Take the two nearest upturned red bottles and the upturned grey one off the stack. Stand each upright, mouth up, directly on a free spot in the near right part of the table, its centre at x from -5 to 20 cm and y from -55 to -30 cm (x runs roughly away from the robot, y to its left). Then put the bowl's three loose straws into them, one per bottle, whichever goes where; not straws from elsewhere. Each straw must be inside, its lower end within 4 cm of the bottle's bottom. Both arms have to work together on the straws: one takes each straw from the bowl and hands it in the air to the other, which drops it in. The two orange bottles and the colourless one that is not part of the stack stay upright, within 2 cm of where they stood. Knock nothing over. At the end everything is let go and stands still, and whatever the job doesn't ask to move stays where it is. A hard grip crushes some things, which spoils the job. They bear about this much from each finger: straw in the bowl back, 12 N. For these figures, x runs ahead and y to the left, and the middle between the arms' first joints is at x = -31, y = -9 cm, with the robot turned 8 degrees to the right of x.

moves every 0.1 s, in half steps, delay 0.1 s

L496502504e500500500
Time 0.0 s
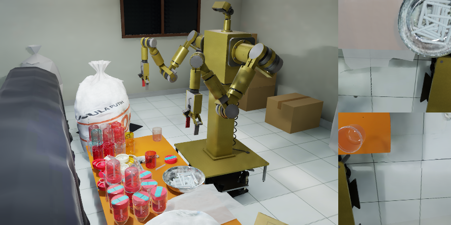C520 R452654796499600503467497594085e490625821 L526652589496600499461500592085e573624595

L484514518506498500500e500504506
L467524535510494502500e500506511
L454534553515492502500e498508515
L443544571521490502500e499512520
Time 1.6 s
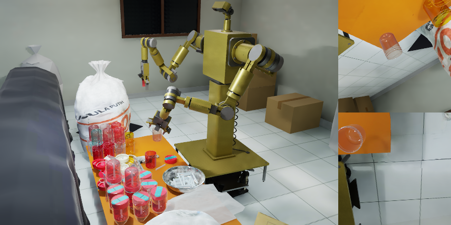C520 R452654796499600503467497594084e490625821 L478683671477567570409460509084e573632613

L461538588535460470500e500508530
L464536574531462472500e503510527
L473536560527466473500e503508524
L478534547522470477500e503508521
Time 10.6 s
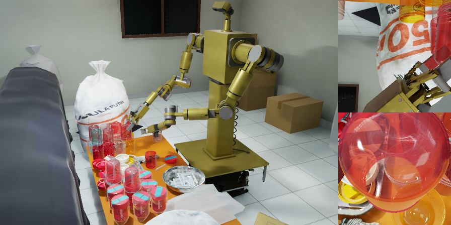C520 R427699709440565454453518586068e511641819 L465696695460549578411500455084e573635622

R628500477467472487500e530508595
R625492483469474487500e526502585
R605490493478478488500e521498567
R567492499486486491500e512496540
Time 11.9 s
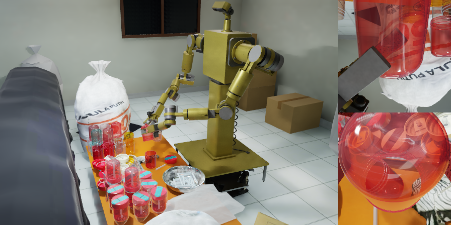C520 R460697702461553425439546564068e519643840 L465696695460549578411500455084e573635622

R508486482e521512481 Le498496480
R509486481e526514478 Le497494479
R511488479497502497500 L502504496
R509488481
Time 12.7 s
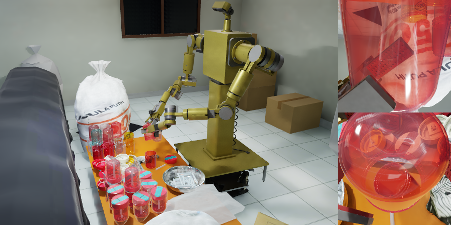C520 R463691694461553425439546564068e522646833 L465695696460548578411500455084e573635620

R506490486
R503494492
L500500500503500500479
L499500501501500499479
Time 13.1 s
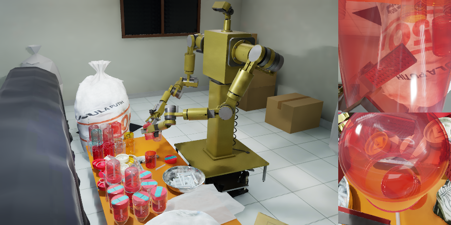C520 R464690691461553424439547564068e525647830 L465696696461548578411500455082e573634618

Re516506496 L499500501500500500484
Re516506496 L500500500500500500495
L500500500500500500495e499498490
L501500501500500500495
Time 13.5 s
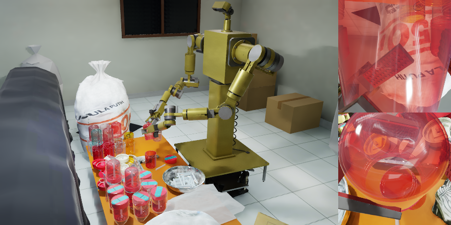C520 R464690692461553425439546565068e527648829 L464696695460548578411500455069e572634617

R501500501499500499515 L501500501500500500505
R500498503499500501515
R504492510500500500512
R511490517500500500505
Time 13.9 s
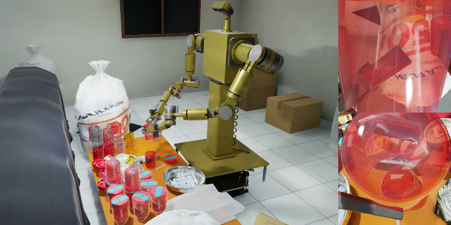C520 R465689692461552424439547564080e528648830 L465696695460548578411500455069e572633616

R510490520e523504514
R510490520e525506512
R509490522 Le496494487
R509490519 Le495494486
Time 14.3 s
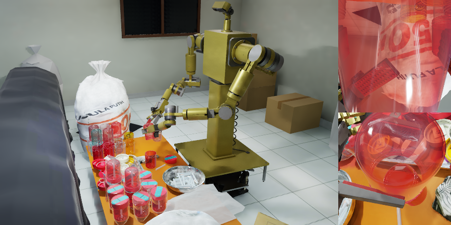C520 R467686695461552424439547564081e531649833 L465696696460548578411500455069e572633616

R505494512
R504494510
R507492513
R507492513
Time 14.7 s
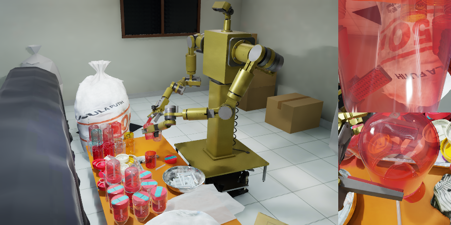C520 R468684698460552424439547564081e531648835 L465696696460548578411500455069e572633615

R505492512e514502503 L500500500483522535500
R502492511e515502502 L500500500466544569500
R500496506 L500500500478526544500
R501496504 L499500499480524540500
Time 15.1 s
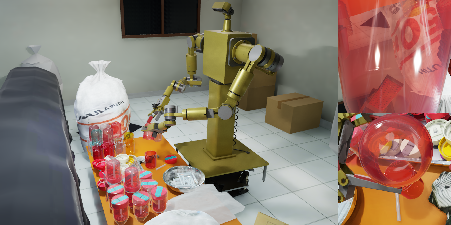C520 R469682700461552424438547564081e533649837 L465696696460548578409469473069e572633615

R501496507 L500500500471538560500
R501496507 L500502500477528546500
R498498504505496493500 L500500500474532551500
R499498501509492489500 L503500500463546572500
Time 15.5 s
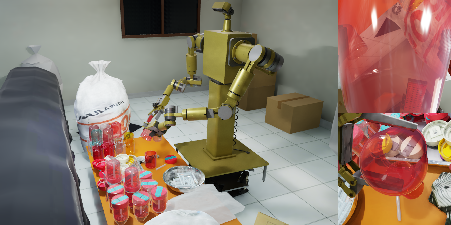C520 R469682701462553424439547564081e532648837 L465696695461548578425434502069e572632615

R492492500510490491500e441484489 L500500500461548579500
R494492500512492489500e448484482 L500502500463546575500
R494492500506496495500 L500500500478526542500
R496492498504496496500 L500500500480524537500
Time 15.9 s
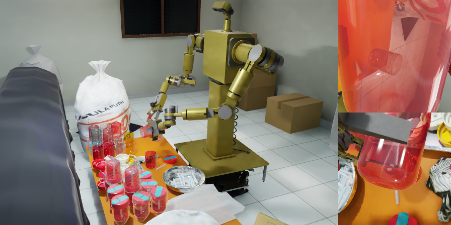C520 R468681701470561427439547564081e520645836 L465696696461548578475412541069e572632615

R497498500507494490500 L500500500474534554500
R494494500507494493500 L500500500477530549500
R494494500506494495500e482494484 L500500500477528546500
R497496500506494492500e485494481 L500500500474530551500
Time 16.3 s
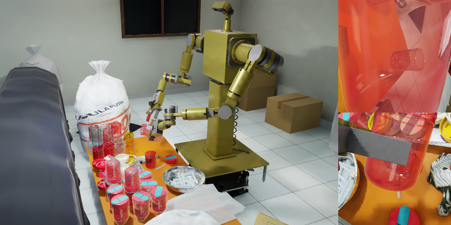C520 R468681701476566429439547564081e513642834 L465696696461548579517420557069e571632614

R496494498506496492500 L501500501475532553500
R496494498 L501500501486518529500e498496491
R497494497504496496500 L500500500485518530500
R500498500506494492500 L501502499474530548500
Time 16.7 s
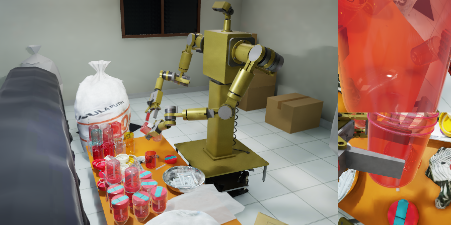C520 R467680702482570431439547564081e509640831 L465696696461548578551441562069e572632614

R496494498507494493500e478488482 L500500500474532551500
R494494500507494493500e483490478 L500500500475532550500
R497492497505494493500 L500500500474532551500
R496494498505496493500 L500500500474532551500
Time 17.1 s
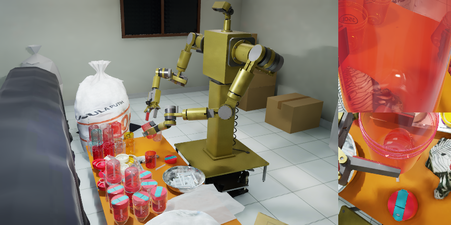C520 R467680702489575434439547564081e504637827 L465696695461548578582480554069e572632613

R499496499504498496500 L500500500486518529500
L500500500497504506500
hold
hold
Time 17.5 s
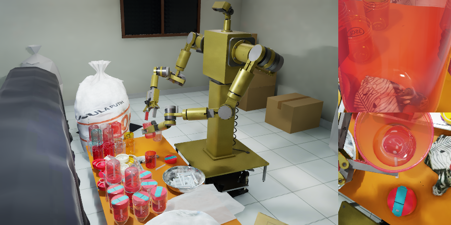C520 R467679702491576436439546564081e501635825 L465696695461548578589500545069e571632613

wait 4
R499510493
R496518484
R497520481
R498520483
R498520483
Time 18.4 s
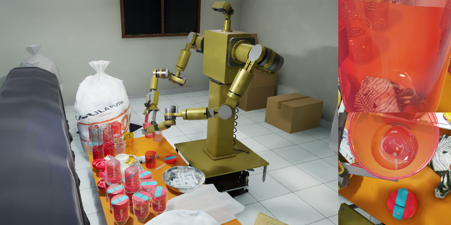C520 R466683699491577436439547564081e501635823 L465696695461548578589500545069e571632613

R498520483
R498520483
R498520483e516510479
R499512490e515510484
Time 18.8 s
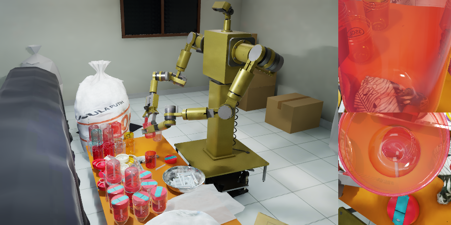C520 R465687695491576436439546564081e502636820 L465696695461548578589500545069e571632613

R500512489
R499516487
R500512489
R500506494500500500482
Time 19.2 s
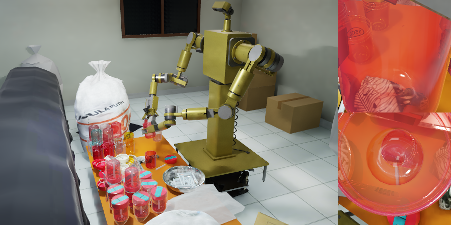C520 R465689693491577436439547564081e504637817 L465696695461548578589500545069e571632613

R499504496500500500481
R500504497500500500485
R500502500500500500494
R500500500500500500494
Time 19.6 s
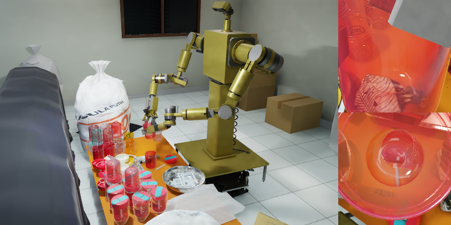C520 R465690692491576436439547564070e504637816 L465696695461549578589500545069e571632613

R500500500500500500494
R500500500500500500504 L500500500500500500515
L501498499500500500515
R495492510 L505490490500500500512e505498479
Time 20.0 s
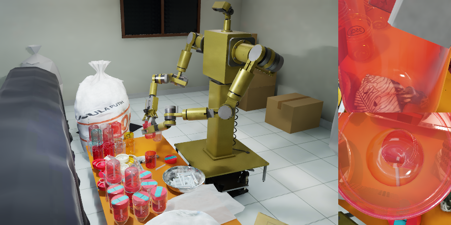C520 R465690692491576436439547564070e504637816 L465696695461549578589500545074e572632612

R491486517 L508486482500500500504e511498471
R488484519 L509486478
R491482519 L511484479
R491482519 L511484479
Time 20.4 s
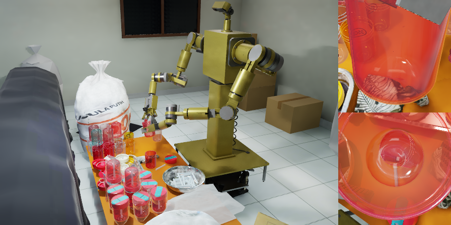C520 R464688695492576436439547564070e503637818 L466692692460548578589500545082e573631608

R488482519 L511484479
R492490512 L506492489
R497498503 L502498496
hold
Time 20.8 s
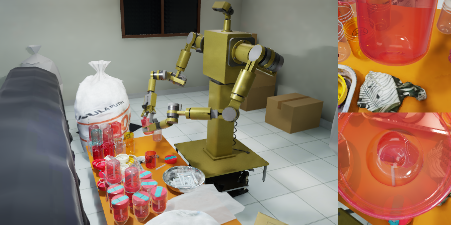C520 R462685698491576436439547564070e502636822 L467690689460548578589500545082e575632605

hold
R483534540507504502500e505504523
R440616645527518508500e520510572
R408688767549528515500e537512620
R446624686534518510500e526504582
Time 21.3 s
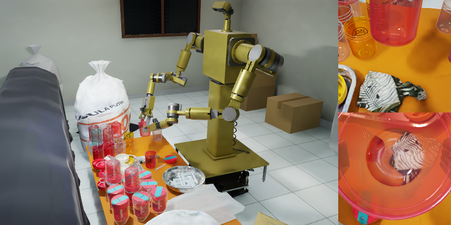C520 R453700718482583448443535574070e504636830 L468690689460548578589500545082e575632605

R456612709538516511500e528496586
R449618767549516518500e534488605
R468590728541512512500e529486588
R489530592515504505500e513492537
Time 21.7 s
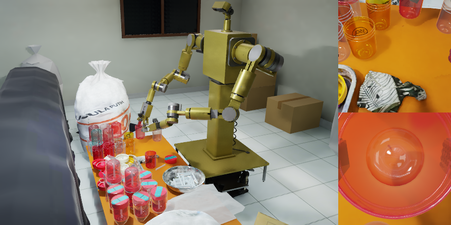C520 R443726767469593479451504587070e510636849 L468690689460548578589500545082e575632605

R498506518
hold
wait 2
R504506502
R507512502
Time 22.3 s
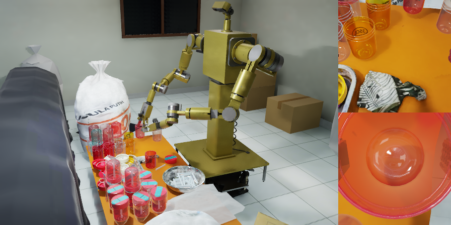C520 R441728774467593482452500588070e512635853 L468690689460548578589500545082e575632605

R507516502
R503516500
R501516499
R501514499
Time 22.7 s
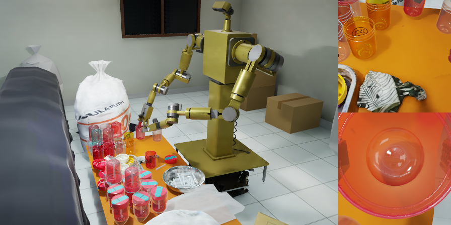C520 R442731774467593482452500588070e513636853 L468690689460548578589500545082e575632605

R500508500
R501506501
R500502500500500500514
R500500500500500500514
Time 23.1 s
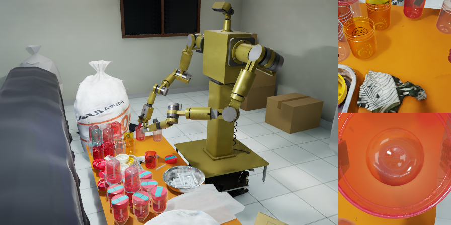C520 R442732774467593482452500588071e513636852 L468690689461548578589500545082e575632605

R501498501500500500512
R501496501
R504488502
R506480503
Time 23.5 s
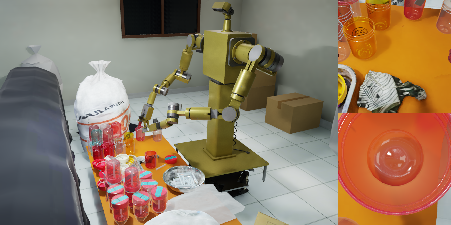C520 R443732774467593482452500588082e513636852 L468690689460548578589500545082e575632605

R506478503
R504478502
R504476502
R503476503
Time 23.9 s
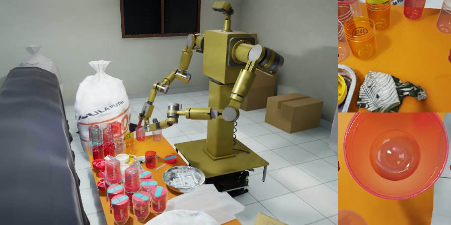C520 R443727774467593482452500588082e513635854 L468690689460548578589500545082e575632605

R501478501
R501476501
R501476501
R501476501
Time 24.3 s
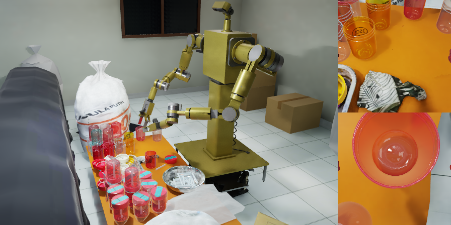C520 R445722775467593482452500588082e512634856 L468690689461548578589500545082e575632605

R503486500
R500496500
hold
hold
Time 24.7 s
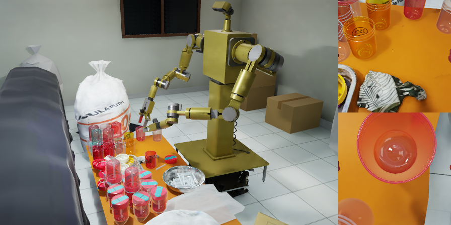C520 R445720775467593482452500588082e512634856 L468690689461548578589500545082e575632605

R477492481497500506500e496502490
R419466430488500522500e487510463
R366430378477500537500e479516433
R353404349474498543500e472514414
R376398356479496539500e471508415
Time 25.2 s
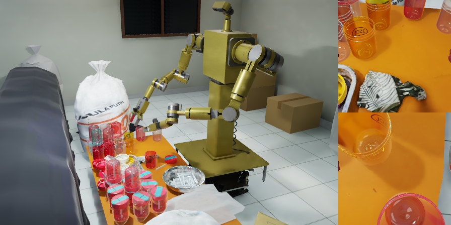C520 R425710758450582472452500588082e509636848 L468690689461548578589500545082e575632605

R425424401486494526500e481502441
R472468458494498511500e492500477
R496494493
hold
